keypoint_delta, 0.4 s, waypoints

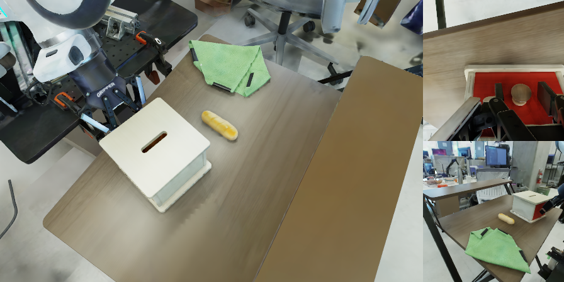R -167 499 283, 36 86 -37, 69 2 72, 45. Camera 558, 0 89 45, 100 0 0

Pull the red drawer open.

R499502501503504508498501500
